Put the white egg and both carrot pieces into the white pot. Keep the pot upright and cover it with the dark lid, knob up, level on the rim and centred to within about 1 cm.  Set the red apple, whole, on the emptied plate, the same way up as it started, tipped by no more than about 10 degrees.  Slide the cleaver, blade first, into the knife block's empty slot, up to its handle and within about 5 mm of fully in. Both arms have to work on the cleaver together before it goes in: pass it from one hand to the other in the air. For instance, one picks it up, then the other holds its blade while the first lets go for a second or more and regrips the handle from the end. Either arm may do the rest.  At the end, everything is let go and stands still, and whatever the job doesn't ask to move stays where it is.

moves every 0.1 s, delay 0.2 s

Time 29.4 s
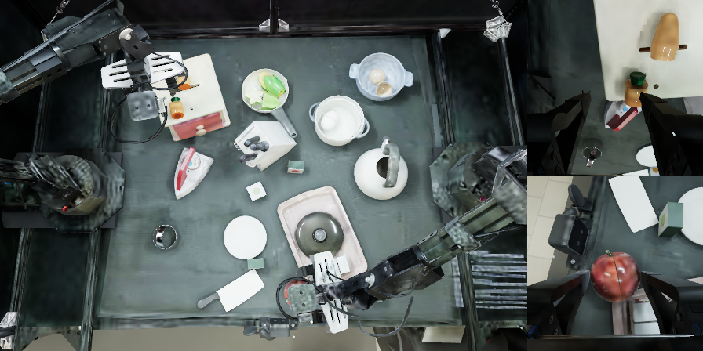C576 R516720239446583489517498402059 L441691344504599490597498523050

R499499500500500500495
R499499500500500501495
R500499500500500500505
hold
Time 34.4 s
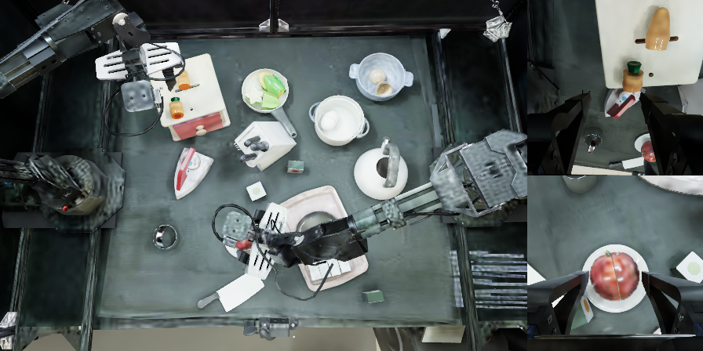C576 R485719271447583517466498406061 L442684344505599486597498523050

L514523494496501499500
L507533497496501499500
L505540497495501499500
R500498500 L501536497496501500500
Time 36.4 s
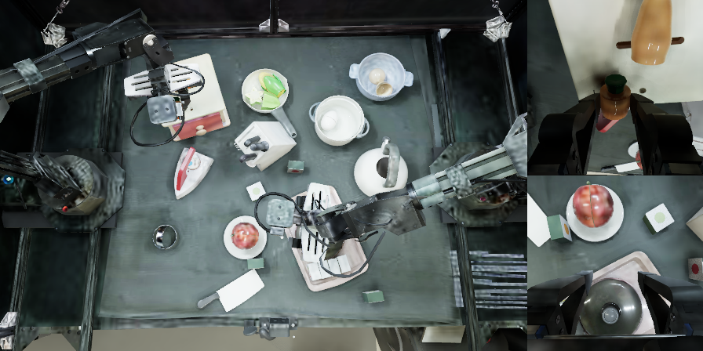C576 R514711276460591505487500401052 L448702341508597478597497523026

R528503503498495496500 L499501499500500500504
R522503502499496497500
R518503502499497497500
R514503501499498498500
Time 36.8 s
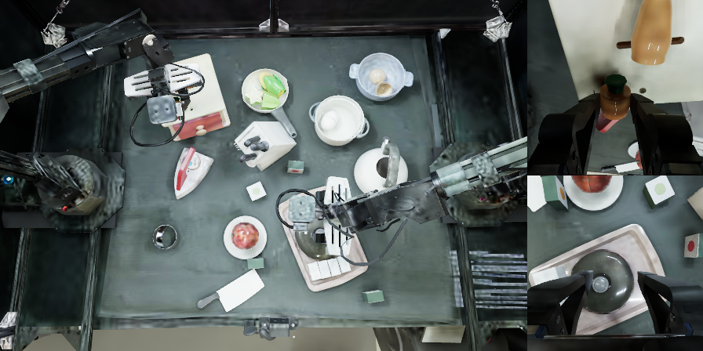C576 R525711278464593501494499400052 L448702341508597478597497523026

R511502501499498498495
R510502501500498498495
R510503501
R511503501500498498500
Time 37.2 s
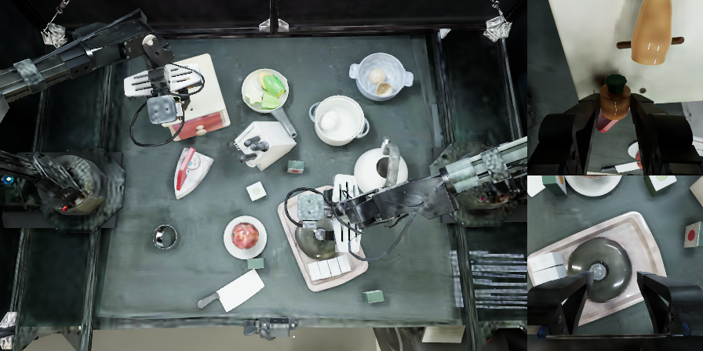C576 R529712279465594500497499400049 L448702341508597478597497523026

R511503501500497498500
R510503501500498498500
R507503500
R504502500
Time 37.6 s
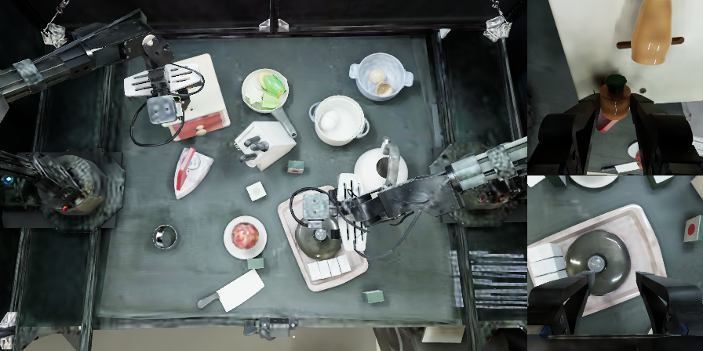C576 R532712280466594499499499400047 L448702341509597478597497523026

R503503500
R503502500
R503502500
R503503500
R501502499
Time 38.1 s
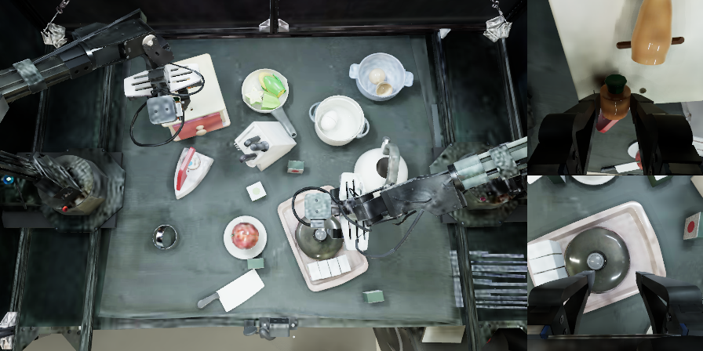C576 R533712280467594499499499400047 L448702341509597478597497523026

R501501500
R501501500
hold
hold
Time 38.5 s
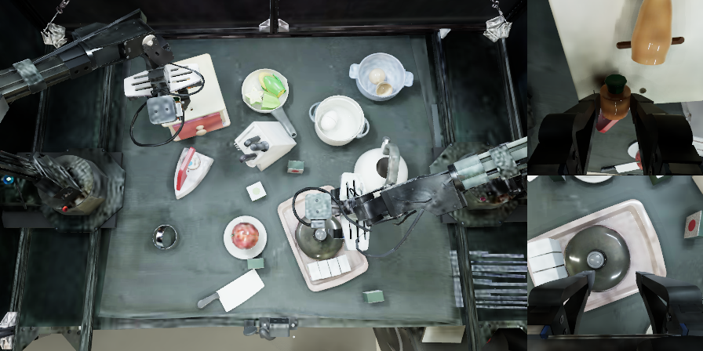C576 R533712280467594499499499400047 L448702341509597478597497523026

L505483500500497499500
L510466500500493499500
L524462501501489497500
L537466502502488494500
L543472501503489494500
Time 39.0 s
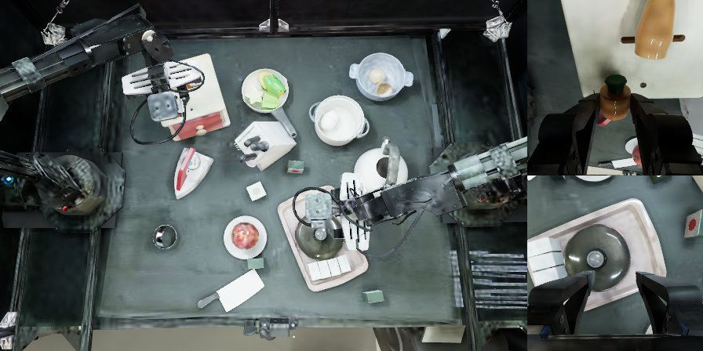C576 R533712280467595499499499400047 L449698341508597477596499529026

L545481501502489494500
L547485501502488494500
L549488502502488494500
L538489502502492494500
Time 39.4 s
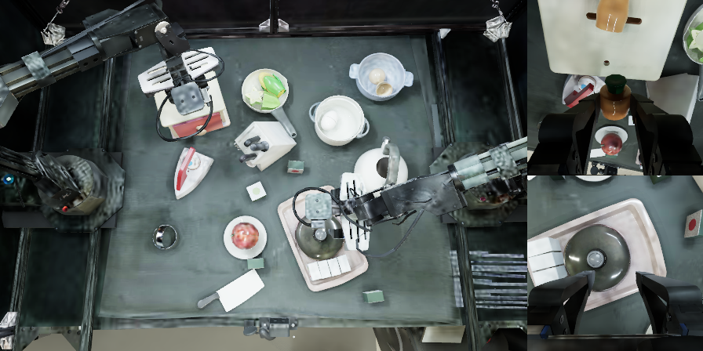C576 R533712280467595499499499400047 L461691341514597481590496542026

L538490501502493494500
L543490502502491494500
L549491502502490494500
L539491501502493495500
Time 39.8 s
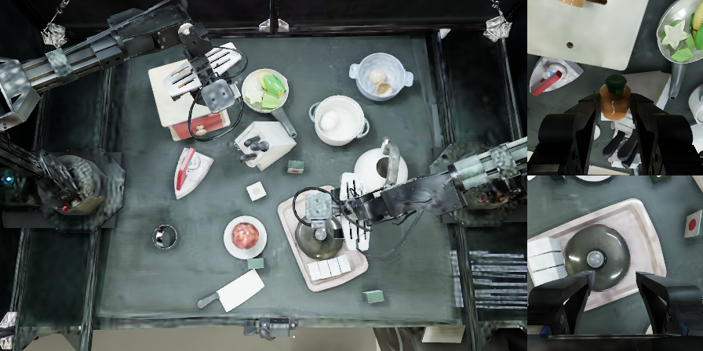C576 R533712280467595499499499400047 L473691342518597484585493553026

L538490502502493495500
L543489503502491494500
L548489502502491493500
L538489500502494494500
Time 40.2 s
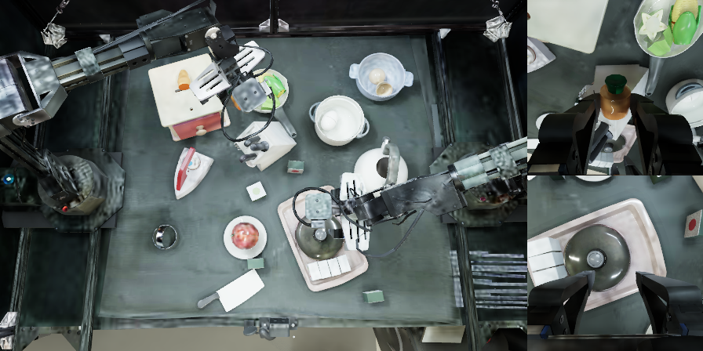C576 R533712280467595499499499400047 L485692343521597487578491561026

L538488501502493494500
L543487501502491494500
L548487501502490493500
L538487500502494494500
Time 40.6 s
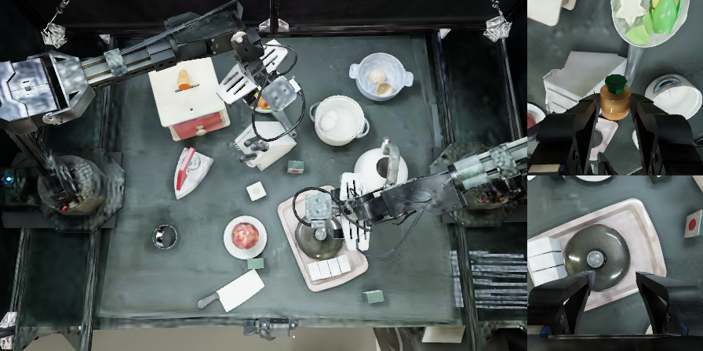C576 R533712280467595499499499400047 L497692343524597491572489569026

L538486500502494494500
L542485501502491493500
L547486500502490493500
L537484499502493493500
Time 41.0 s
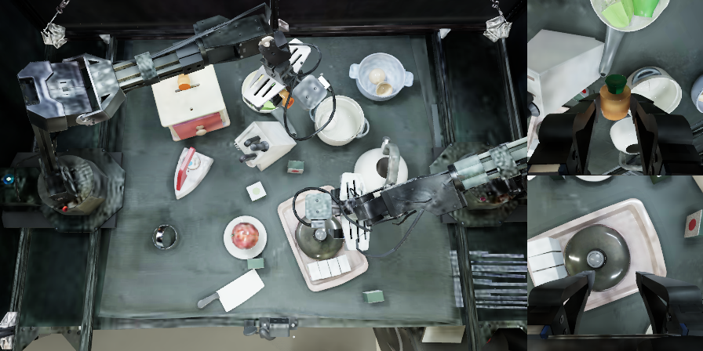C576 R533712280467595499499499400047 L510693344527596494564487575026

L536486499502493493500
L540488501502490493500
L546489500503489493500
L535487498502493493500
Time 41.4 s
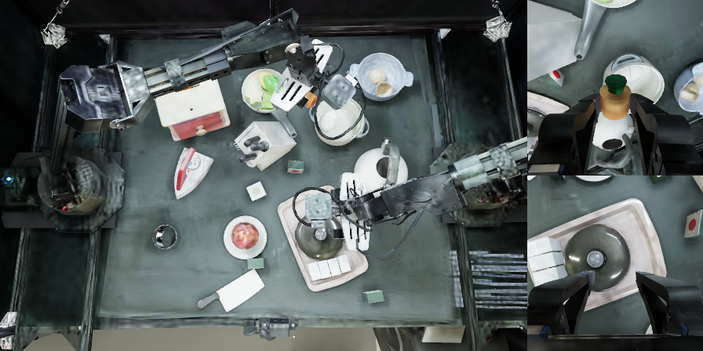C576 R533712280467595499499499400047 L522695345529596499555484582026

L532492498502492493500
L535497500503489492500
L538504501503486491500
L529497499502491492500
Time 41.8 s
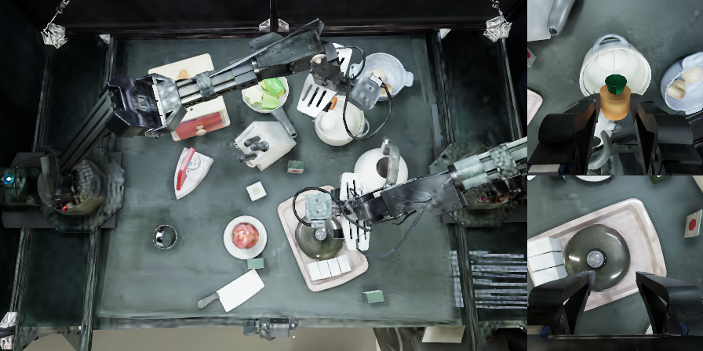C576 R533712280467595499499499400047 L533699345531595504545482587026

L523500498502491492500
L520506499502490492500
L521513500503488491500
L517507498502491492500
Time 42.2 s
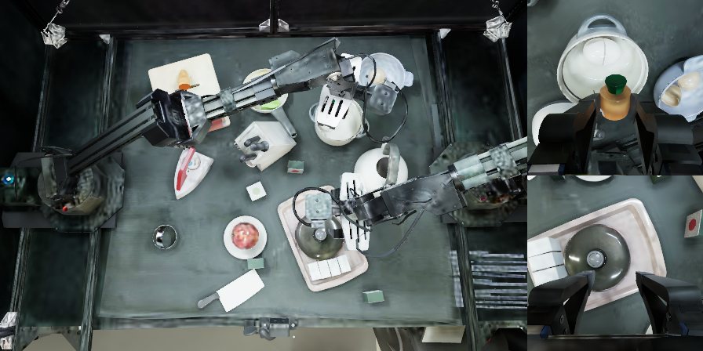C576 R533712280467595499499499400047 L541707345533594510532479592026

L512506498502493493500
L509505499502494494500
L509500500502494493500
L509492500502495492500
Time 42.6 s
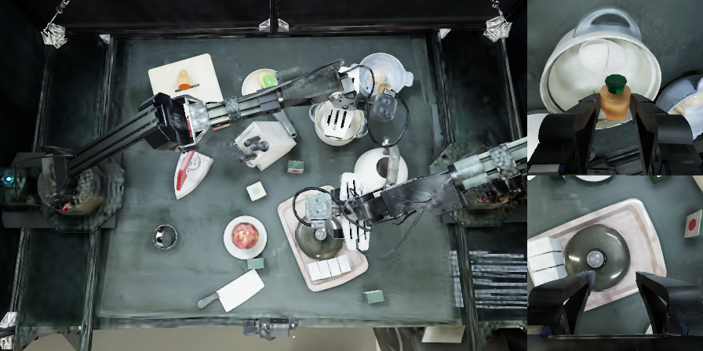C576 R533712280467595499499499400047 L544719345533593515521477595027

L508494499502496493500
L507491498501497495500
L505492497501498496500
L504494498500499496500
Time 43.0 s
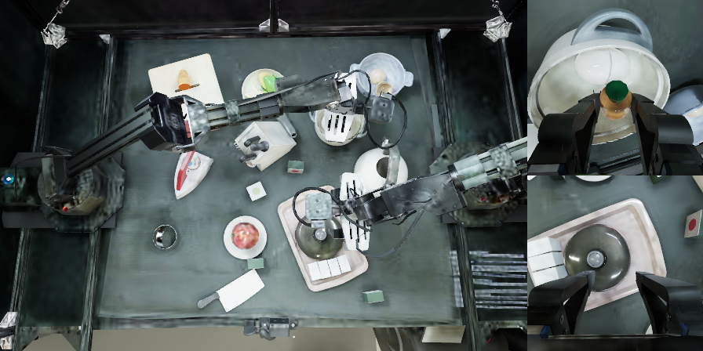C576 R533712280467595499499499400047 L546723346536591519514474596027

L505494497500499496500
L506489499501499496500
L506489499501499496500
L506491499501499496500
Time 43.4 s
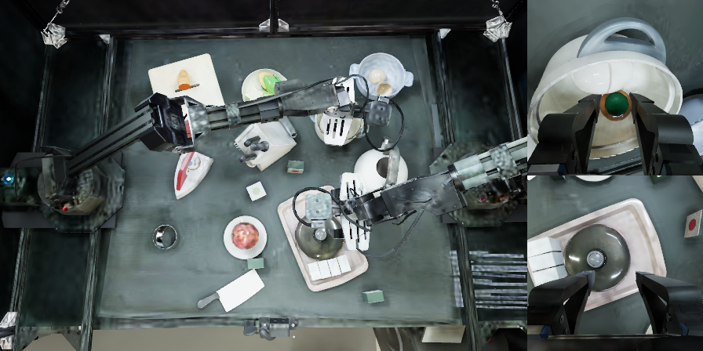C576 R533712280467595499499499400047 L545727345535591519513475596027

L506489499500499496500
L506487499500500496500
L505487499500500496500
L505487499501500496500
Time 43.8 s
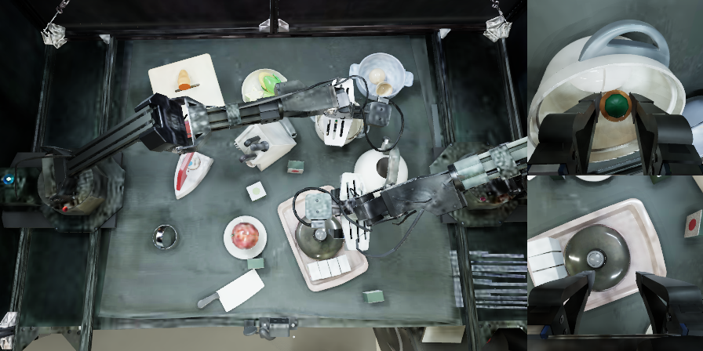C576 R533712280467595499499499400047 L545728345536591520513474596027

L505487499501500496500
L505487499500500497500
L505487499
L505487499500500497500
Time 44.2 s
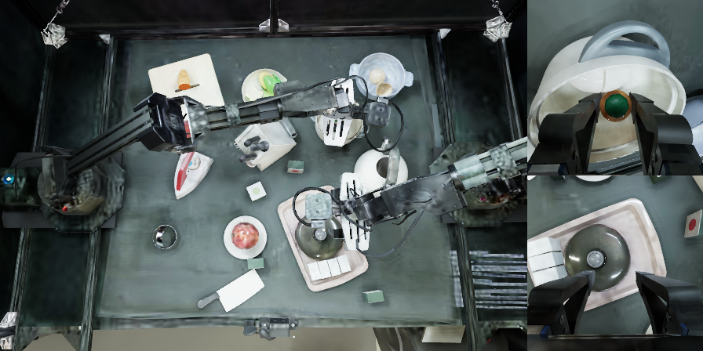C576 R533712280467595499499499400047 L545728345536591520513474596026

L506487499500500497500
L505489499
L505489500
L503492501
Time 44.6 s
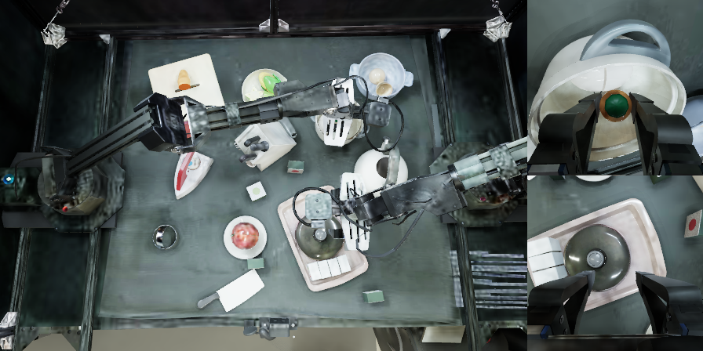C576 R533712280467595499499499400047 L546727345537591520512474596026

L502494500
L501496500
L501496500
L500497500
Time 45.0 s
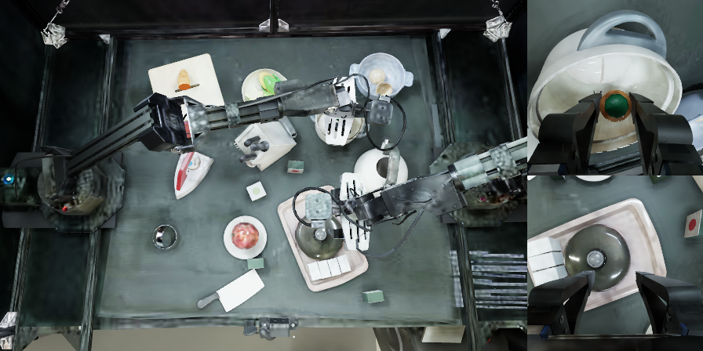C576 R533712280467595499499499400047 L546726345538591520512474596026

L500498500
L500498500
L500498500
L500498500
L500498500
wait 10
L500500500500500500514
L500500500500500500511
L500500500500500500507
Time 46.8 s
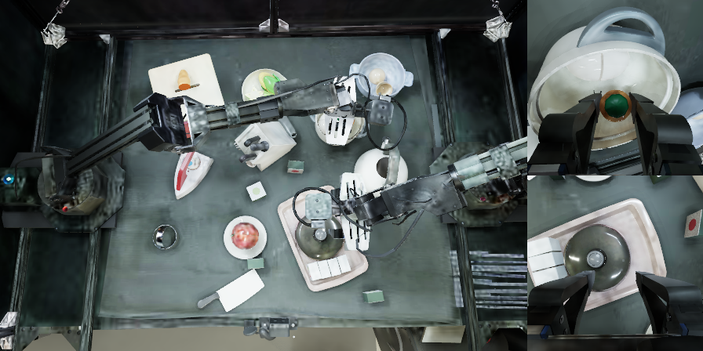C576 R533712280467595499499499400047 L547725345538590520512474596028

hold
hold
hold
L500485500
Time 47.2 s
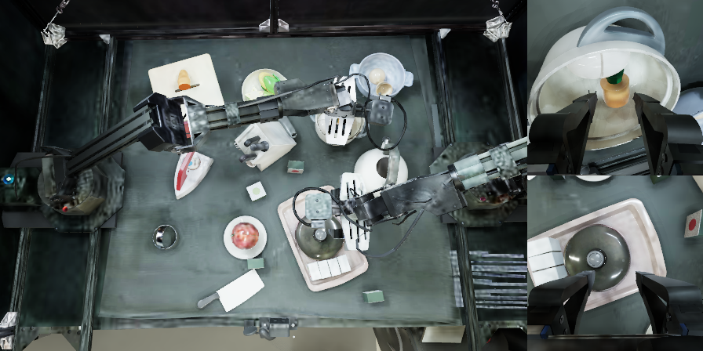C576 R533712280467595499499499400047 L547725345538590520512474596037

L500470500500502500500
L499451500500508501500
L498438501500514502500
L488440504499518503500
L477454508499519506500
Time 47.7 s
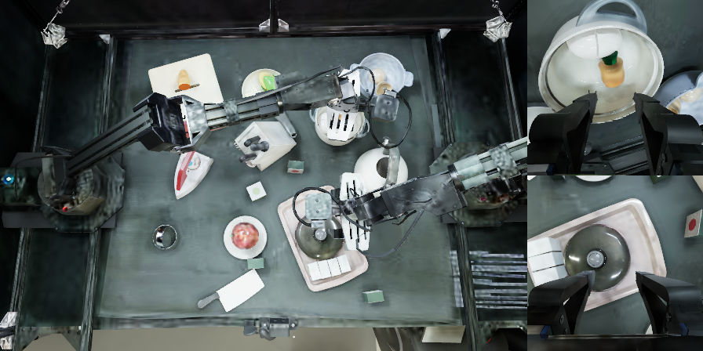C576 R533712280467595499499499400047 L547713344539591517519474595037

L466466514498519507500
L459467516498519507500
L457473516499516504500
L457482515499513503500
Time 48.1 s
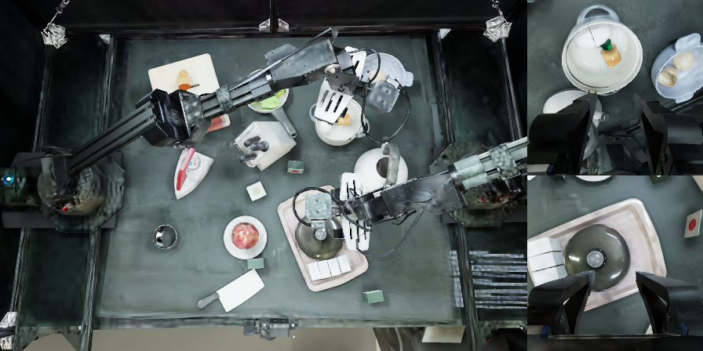C576 R533712280467595499499499400047 L539696344535593506544478587037

L458494513499512503500
L457503511498512504505
L457505512498511504505
L457507513498510504500
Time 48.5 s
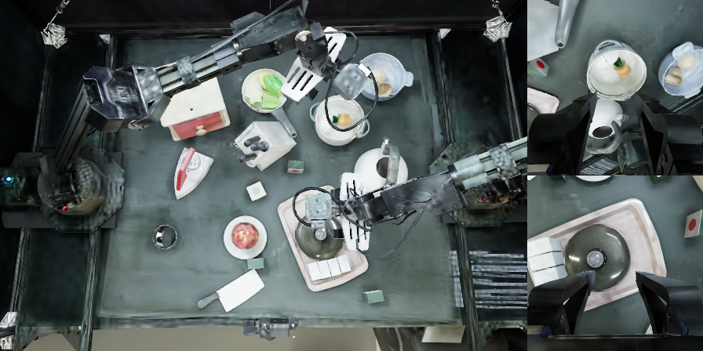C576 R533712280467595499499499400047 L525688347533594499561480577038

L471508510498506503500
L471509509499506503500
L466509509499508504500
L460508511498510504500
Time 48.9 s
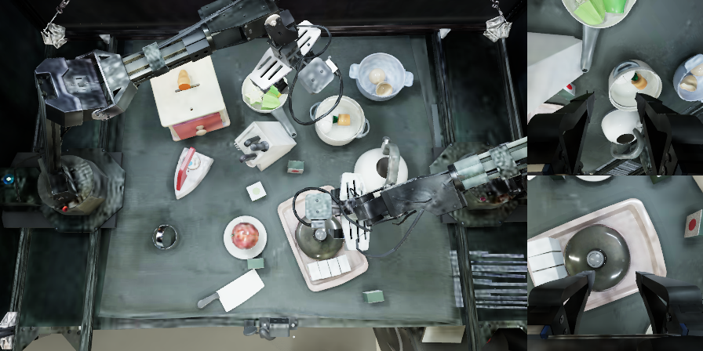C576 R533712280467595499499499400047 L512687350530595494570482569041

L471508511498505503500
L470510510498505504500
L466511508498508504500
L459511510498510504500
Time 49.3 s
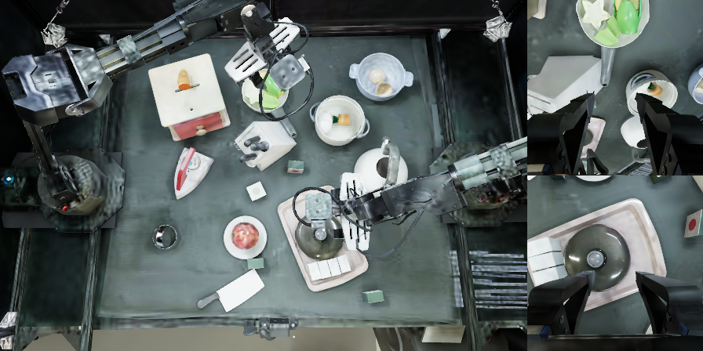C576 R533712280467595499499499400047 L501687352527596491577484562041

L470511509497506504500
L470511509497506504500
L466512507497508505500
L458511510497509505500
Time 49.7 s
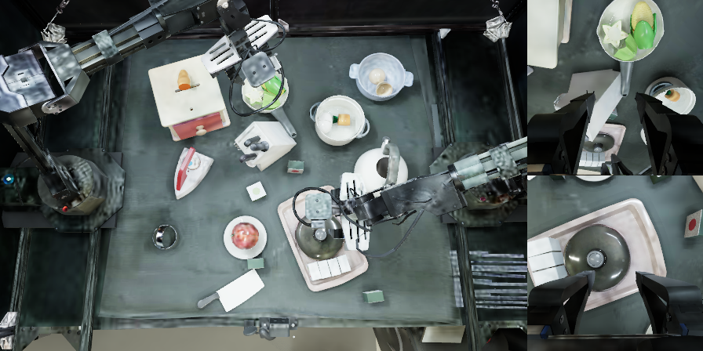C576 R533712280467595499499499400047 L490687354524596488584485553041

L470511509497506504500
L470511508497506504500
L466512507497508505500
L458512509497510505500
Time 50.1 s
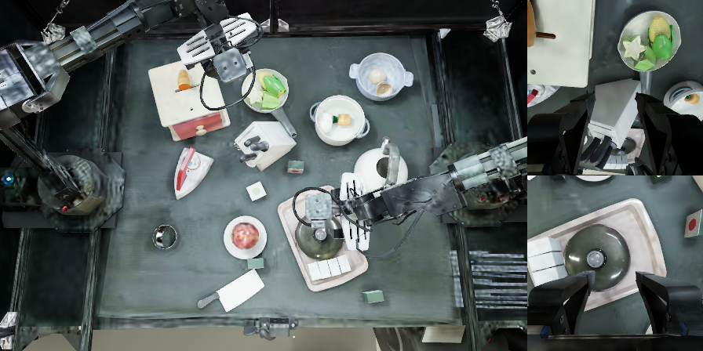C576 R533712280467595499499499400047 L479687356521597485589488544041

L470512508497506505500
L469512508497506505505
L465513507497508505505
L459513509497509506500
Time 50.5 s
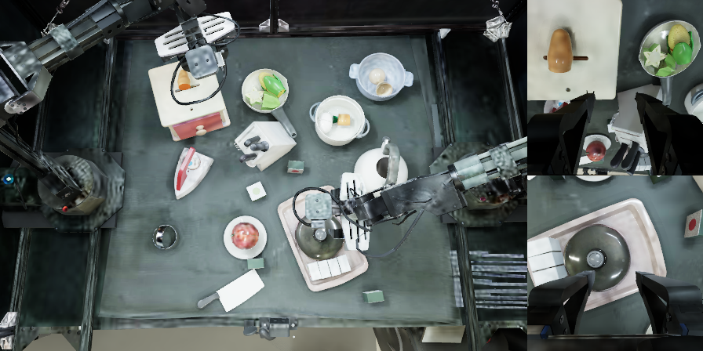C576 R533712280467595499499499400047 L468687358517597483593490534042

L469512508496505505500
L473512506496505505500
L475513505496505505500
L475513505496505505500
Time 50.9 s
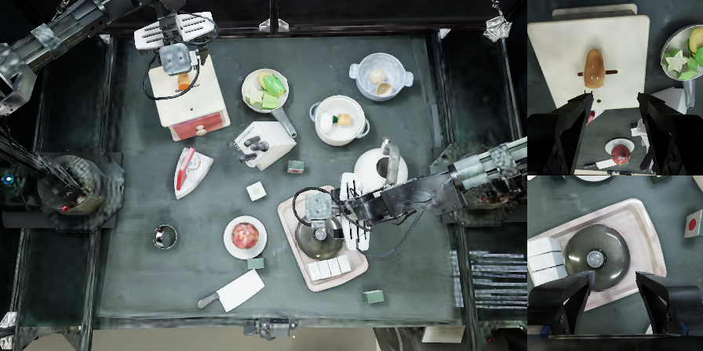C576 R533712280467595499499499400047 L457688360513597482597492525045

L478512505496504504500
L481512504496504504500
L484512503496503504500
L488512502496501503500
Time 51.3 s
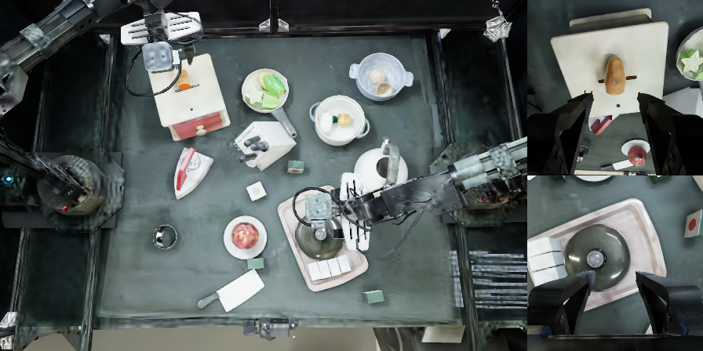C576 R533712280467595499499499400047 L450688361510598481598494518045

L490512502496501503500
L489512503496501503500
L489511503496502504500
L488512502496502504500
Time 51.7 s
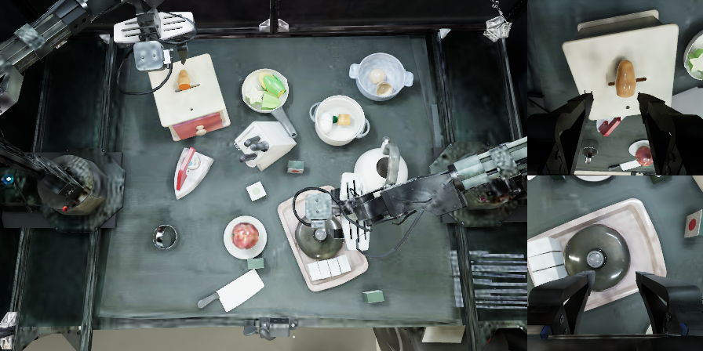C576 R533712280467595499499499400047 L447688362509598480599494515045

L491512502496501503500
L493511502496500503500
L495511501496500503500
L496511501496500503500
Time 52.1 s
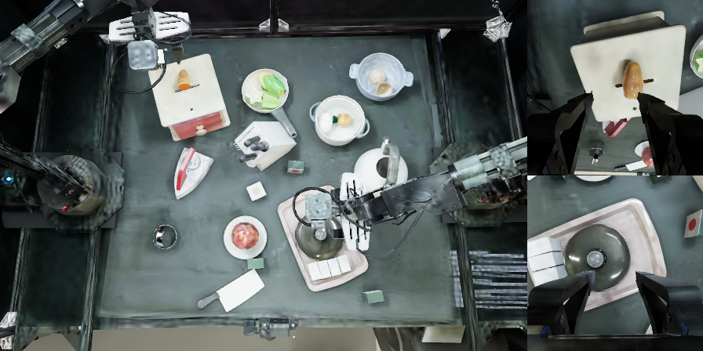C576 R533712280467595499499499400047 L445688362508598480599495513045

L497511501496500503500
L497512501496500503500
L498511501496499502500
L499507501497500502500
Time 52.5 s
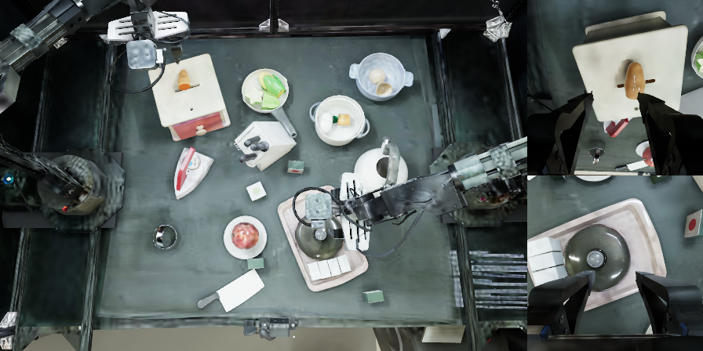C576 R533712280467595499499499400047 L444688362507598480599496513045

L499504500
L500502500
hold
hold
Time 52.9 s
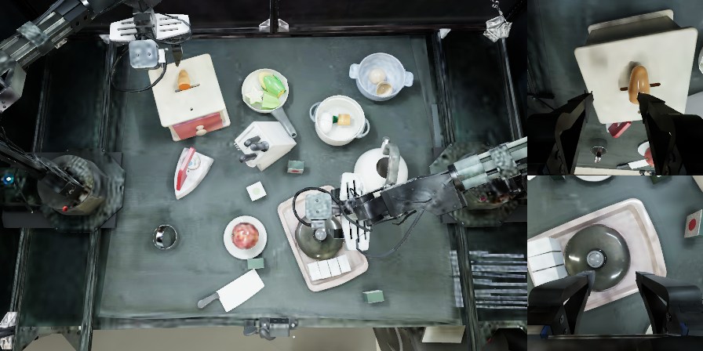C576 R533712280467595499499499400047 L443691362505597476599498513045

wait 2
L501486500501499499500
L502473499
L513472493
L524477486501498499500
L525500486
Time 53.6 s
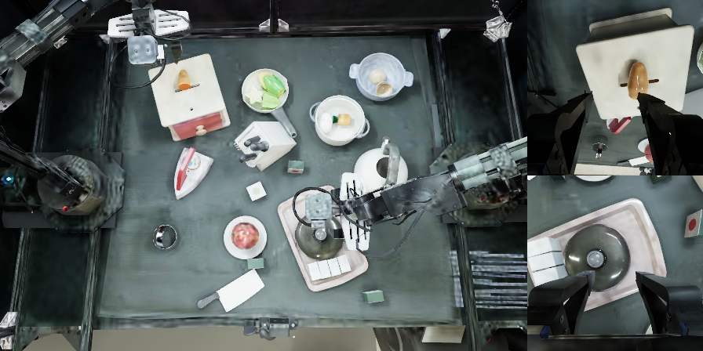C576 R533712280467595499499499400047 L444687362504597476599499514045

L519520489
L512531494
L507531495
L505526495
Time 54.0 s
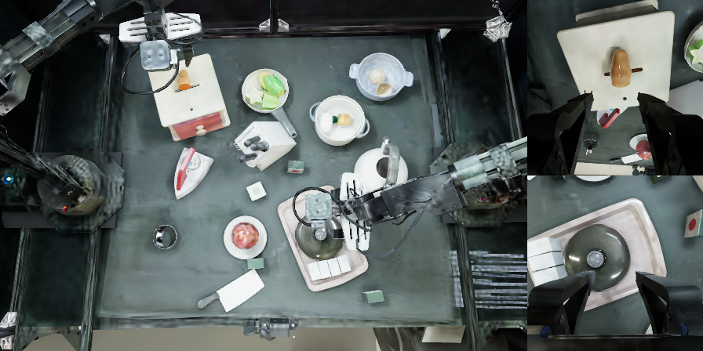C576 R533712280467595499499499400047 L450688359505597477599498514045

L504521495500499500500
L502517496
L502515496
L502510496
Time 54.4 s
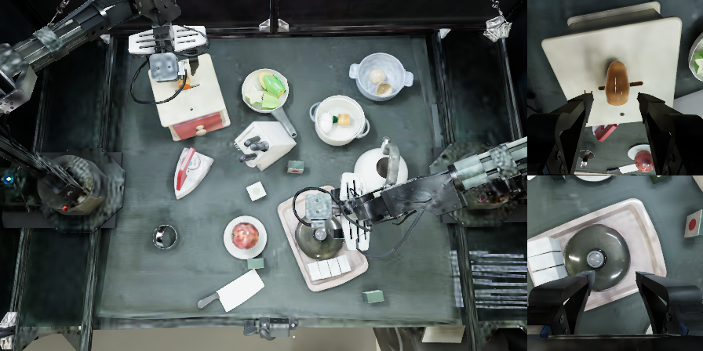C576 R533712280467595499499499400047 L451696359506597478599498515045

L502508496
L502509496
L502510496
L502510496
